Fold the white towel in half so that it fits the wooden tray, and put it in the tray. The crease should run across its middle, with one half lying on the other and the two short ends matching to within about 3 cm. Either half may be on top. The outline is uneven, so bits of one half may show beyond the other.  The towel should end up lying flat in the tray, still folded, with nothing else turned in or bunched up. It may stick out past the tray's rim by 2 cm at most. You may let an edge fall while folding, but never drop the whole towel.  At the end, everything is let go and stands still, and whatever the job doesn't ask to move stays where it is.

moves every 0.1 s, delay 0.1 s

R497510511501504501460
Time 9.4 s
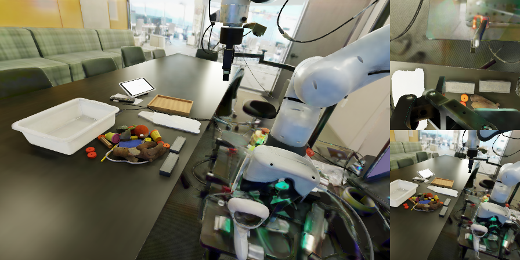C531 R530541413513599504476507403089e625453353

R494521521502507502460
R492530531502510503460
R496528529502509502464
R496530532502511502473
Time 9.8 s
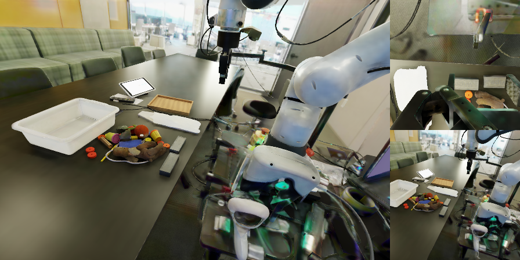C531 R528545417511599504472507404062e621451354

R495531534503512503482
R493534538504513503492
R497528531503510502500
R497529531503510502500
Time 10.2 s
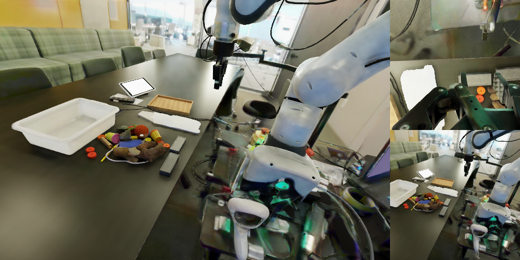C531 R526554425508600505462507408039e613446357

R495531533503511502500
R494533538504513503500
R497527531503510502500
R497529532503511502500
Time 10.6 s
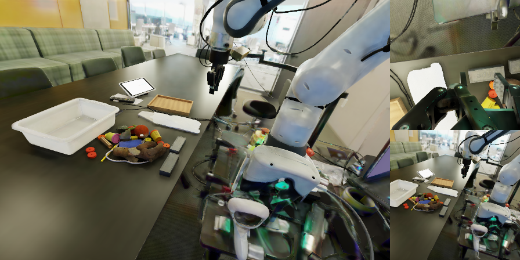C531 R524562433506600506453508412040e603442362

R496529535504512502500
R495530538504513503500
R496533541504514503500
R497536542504515503500
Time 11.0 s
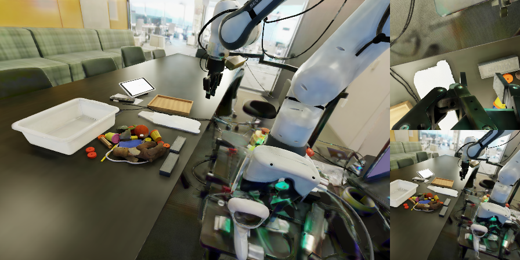C531 R522570441503600508444508418040e594440369

R498533538504514502500
R498535538505516503500
R498536538505519504500
R499530533505516504500
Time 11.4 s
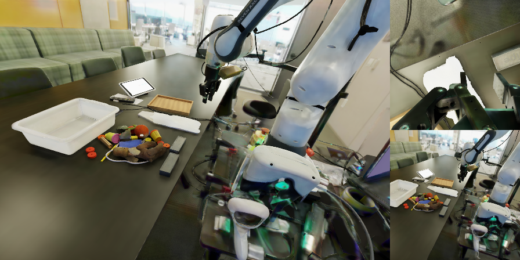C531 R521580450500599511432508427040e582439377

R501532534505518504500
R502534535505520505500
R502526530504516504500
R503530531505518504500
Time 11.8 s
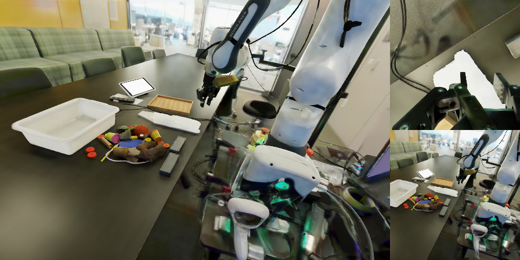C531 R521589458498599515420507440040e571441386

R503532532505520506500
R504536534506524507500
R506540535506525507500
R507542535506526507500
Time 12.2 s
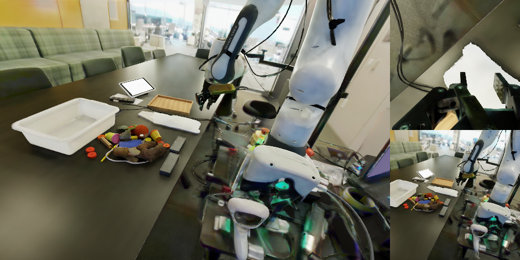C531 R522597465495598521410504457040e562446395

R506543535506526507500
R504541533506524507500
R503536530506522506500
R502531526505519506500
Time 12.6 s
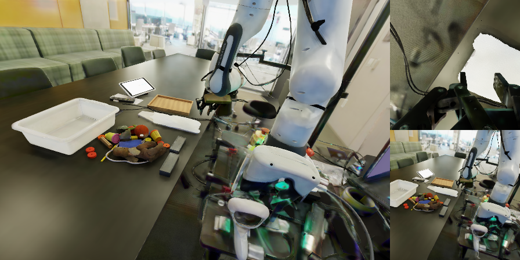C531 R524609473494596527402500481040e550454404

R500520519504513504500
R499516516503511504500
R498512513503509504500
R498511512502509504500
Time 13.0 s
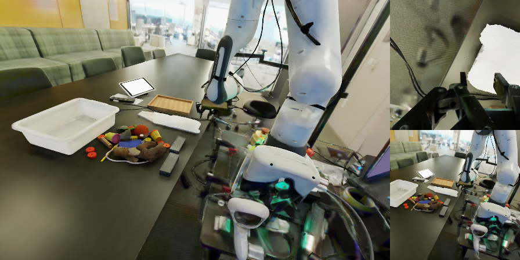C531 R526615478495595531400497493040e543461409

R499510511502508504500
R499510510502508504500
R500509510502507503500
R500509510502507503500
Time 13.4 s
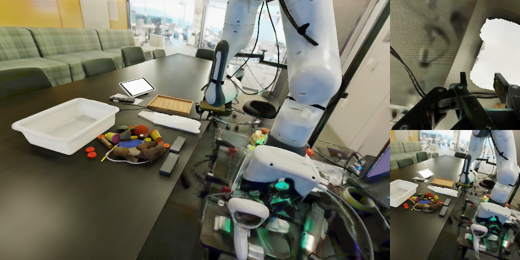C531 R526618480495594533400495500040e541464412

R499509509501507503500
R499506507501505503500
R498504505501504503500
R499501504501503502500
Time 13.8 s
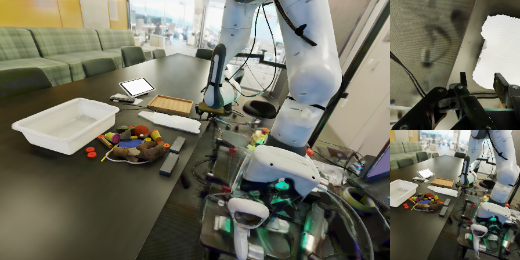C531 R526621482496594534400494505040e539467413

R499500504501502502500
R499500503
R498499503
R499500503
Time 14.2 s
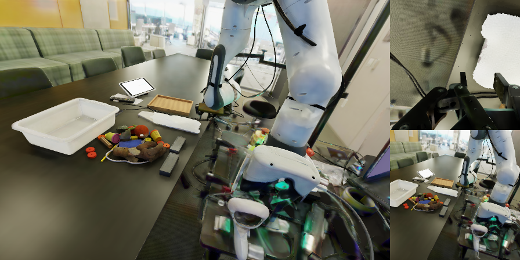C531 R526621482496594535400494505040e538467414

R499500502
R499500502
R499500502
R499499502
R499499502
R499500502
R499500502
R500500502
R500500502
R500500502
R500500502
R499500502
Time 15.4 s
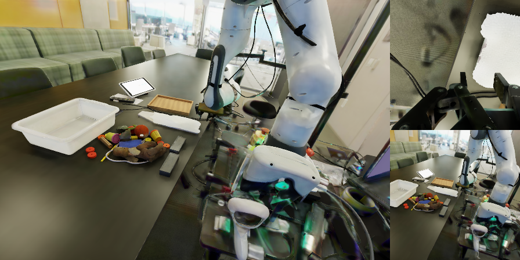C531 R526621482496593535400493506040e538467414

hold
hold
hold
hold
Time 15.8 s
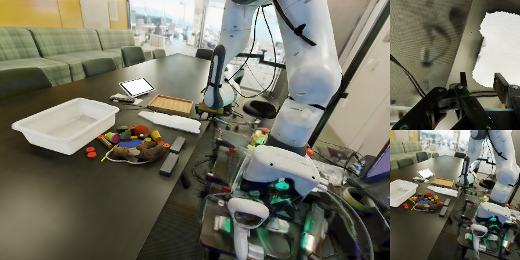C531 R526621483495593535401492507040e539468415

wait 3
R497513507
R495524512
R495526513
R495529514
R495528513
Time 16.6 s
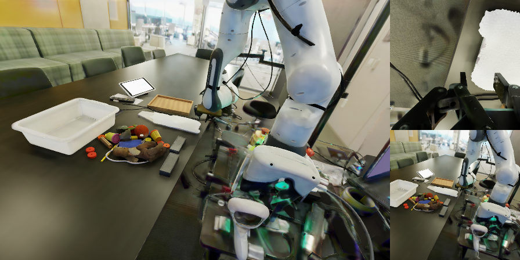C531 R525625485495593535401492507040e538472417

R494526512
R494522511
R496515508
R497512505
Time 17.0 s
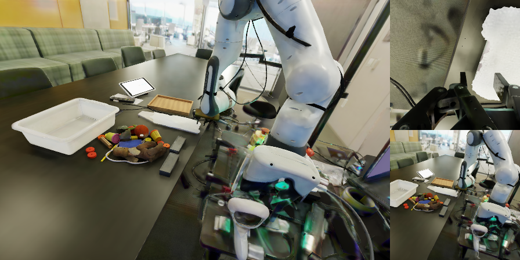C531 R524633488495593535401492506040e535478422

R498510503
R499510502
R499510502
R499510502
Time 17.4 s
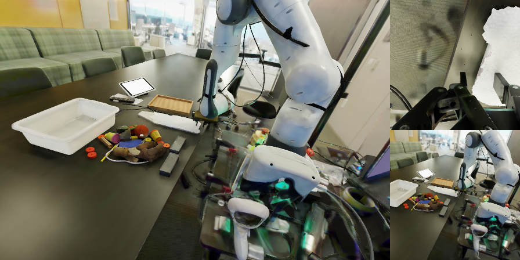C531 R523636489495593535401492506040e534481423

R499511502
R500510501
R500508500499500500460
R500507500499500500460
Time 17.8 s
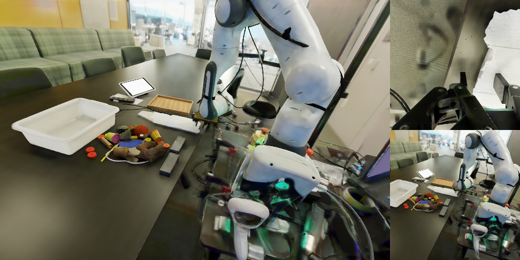C531 R523637489494593536401492506038e534483424

R501506499499500499463
R504506499499500499473
R504507497499500499482
R503507496499500498491
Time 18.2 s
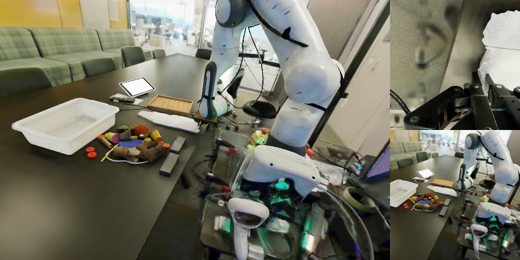C531 R522637490494593536401491507009e534483425

R502507496499499498491
R502506496499499498491
R502506496
R502506496
R502506496
R502506496
R502506496
R502506496
R502506496
R502506496
R502506496
R502506496
R502506496
R502506496
R495491494496500492491
R487475493494501485491
R479460492491501479491
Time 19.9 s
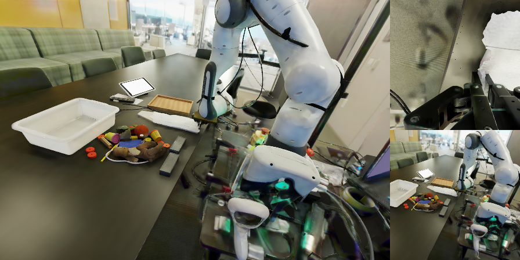C531 R523637490496593535401493507009e533483422

R471445490491502477491
R466434490491502478491
R467430492492503479491
R467428496494504487491
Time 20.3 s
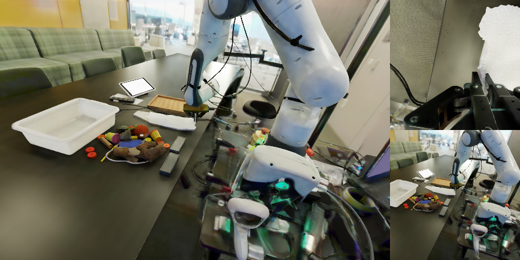C531 R514626488517595527402516507009e524476406

R466428501497505494491
R464428504498505498491
R462427504498505500491
R455431504499505502491
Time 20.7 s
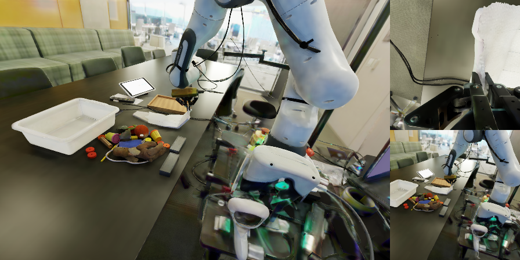C531 R502611489525594523403523509009e524470397

R448436504499505503491
R449450504500504503491
R452463504500504503491
R454474503500504503491
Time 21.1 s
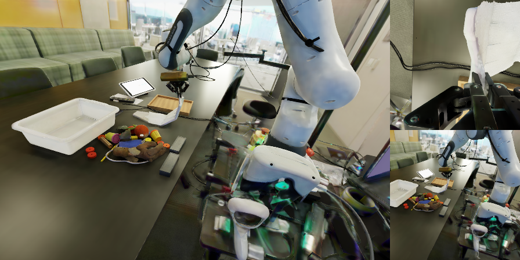C531 R485593492521595522403519512009e526466394

R467483502499504502491
R466491505499504503491
R463497507500504503491
R456500509500504504491
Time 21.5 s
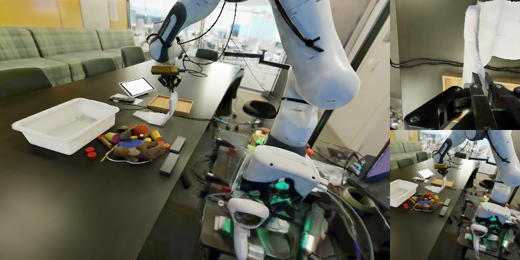C531 R474589492518596523402515513009e524468394

R465500508500503503491
R464504508500503503491
R463508509500504503491
R458511510499504503491
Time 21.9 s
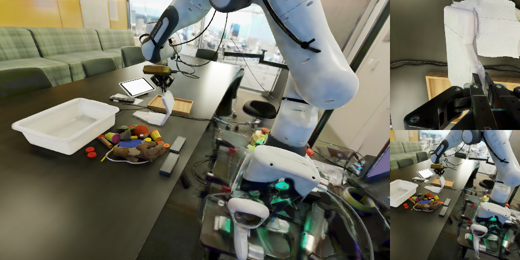C531 R463591494514596524402511515009e521474397

R467507508499504502491
R467512509500503502491
R465516509500504503491
R461520509500504504491
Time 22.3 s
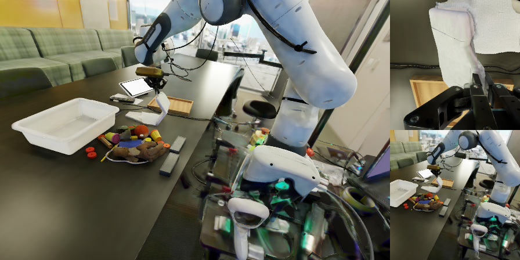C531 R454595496512596524402508516009e517481399

R459524509500504504491
R460524510501504503491
R463522510501504503491
R471514508501503502491
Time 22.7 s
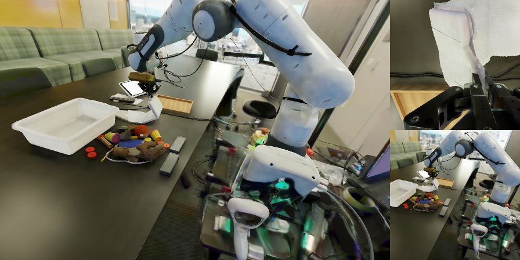C531 R443605498508597524402504519009e513492403

R476510507501503502491
R479507506500503502491
R481504505500503502491
R483502504500503502491
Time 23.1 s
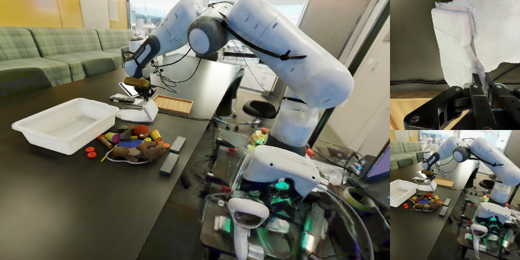C531 R437611500507596526402501520009e511501405

R485501503
R487499502
R488498502
R489498502
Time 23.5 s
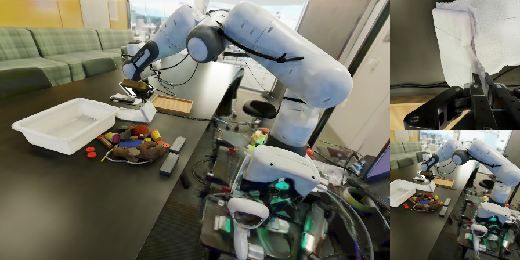C531 R434614501506596527402500521009e511506407

R489498502499502501491
R490497501
R492495500
R494493499
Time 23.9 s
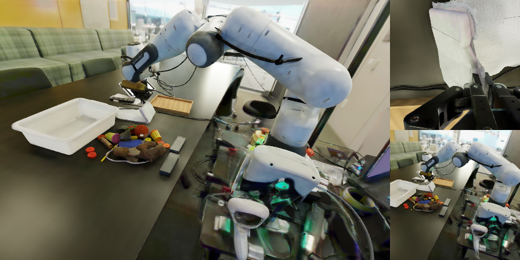C531 R432616501505596527402499522009e511510408

R495492498
R496491498
R497491498
R497491498
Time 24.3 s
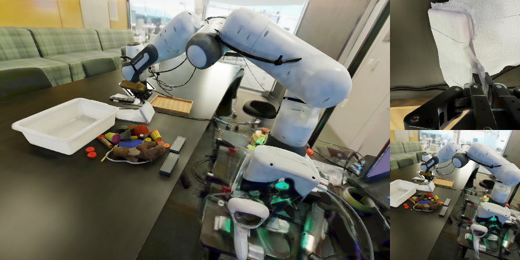C531 R431617502505596527402499522009e511511408

R497492498
R498493498
R498494499
R499494499
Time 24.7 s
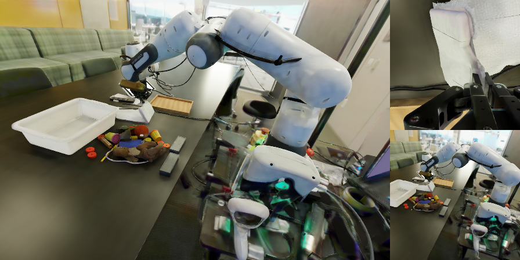C531 R431616501505596527403499522009e511511408

R499494499
R499494499
R498494499
R498494498
R498494499
R499495499
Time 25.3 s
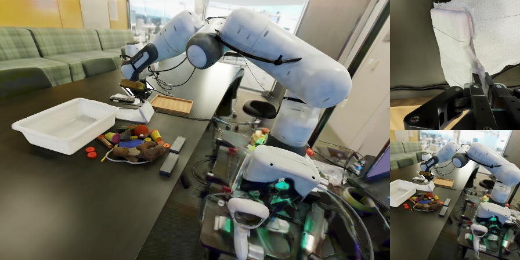C531 R431615501505596526403499523009e511511409

R499496499
R500496499
R500496499
R499496499
R499496499
R499496499
R499496499
R499496499
R500496499
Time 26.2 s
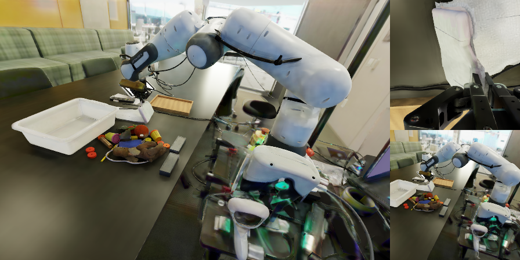C531 R431615501505596526403499523009e511511409

R500497499
R501498499
hold
hold
R501498499500500500526
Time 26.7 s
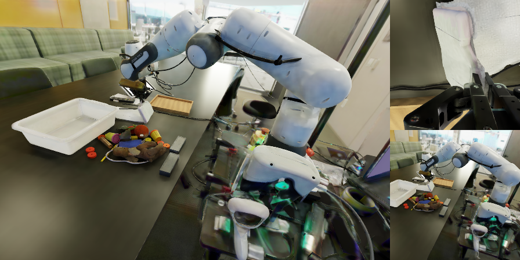C531 R431615501505596526403499523009e511511409

R501498499500500500526
R501498499500500500524
R501499499500500500515
R501499499500500500507
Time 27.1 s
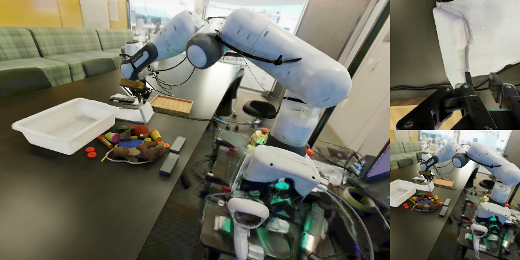C531 R430615501505596526403499523031e511511409

hold
hold
hold
hold
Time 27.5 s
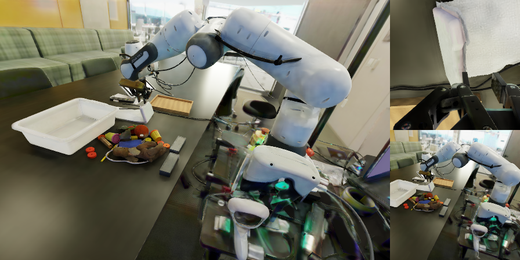C531 R430615501505596526403499523035e511511409

hold
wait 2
R497486500500493498500
R493474501500485496500
R493467499499478494500
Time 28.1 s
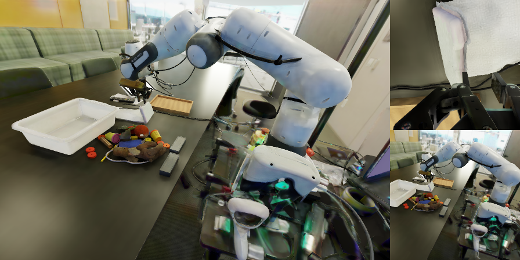C531 R430614501505596526402499521035e511510409

R495466497499474492500
R502474494498472492500
R510484492498472492500
R518495488498471491500
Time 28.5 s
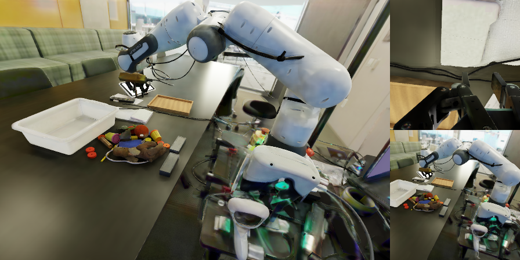C531 R427605500504596527400504499035e511505408

R523500486499471492500
R523502485499471493500
R525502483499471493500
R525502482499470493500
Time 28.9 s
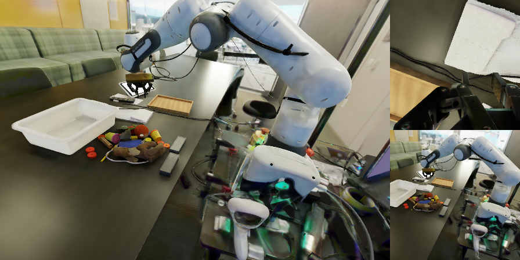C531 R431605497504597526404511474035e513499407

R525501482500470493500
R526502482500470493500
R526504482500471493500
R527506482500471493500
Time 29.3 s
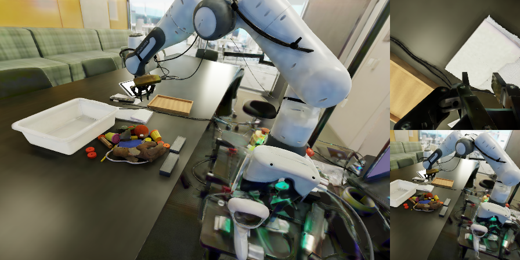C531 R436607492504597525416517449035e514491405

R527507483500471494500
R527509484499471494500
R527510485499471494500
R527512487499471494500
